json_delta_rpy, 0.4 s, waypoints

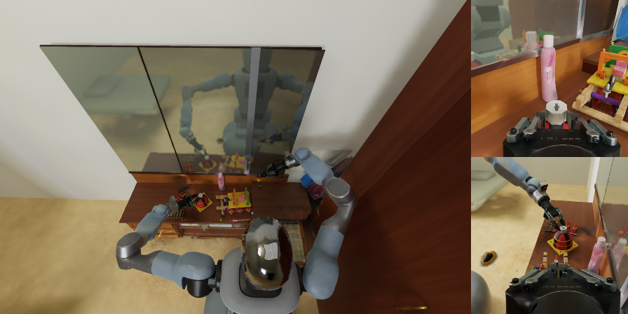R 579 -55 352, -16 82 -55, 98 19 -1, 4. L 549 362 126, 62 -67 -41, -73 -68 -1, 32. Camera -124 76 1340, 66 2 -75, 3 -100 0

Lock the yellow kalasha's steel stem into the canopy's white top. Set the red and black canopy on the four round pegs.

{"right": {"position": {"x": -0.2, "y": 2.2, "z": 1.5}, "rotation": {"roll": 0.3, "pitch": -0.1, "yaw": 0.3}, "grip": 0.00}, "left": {"position": {"x": 0.4, "y": -0.8, "z": 0.6}, "rotation": {"roll": -0.4, "pitch": -0.2, "yaw": 0.4}, "grip": 0.00}}
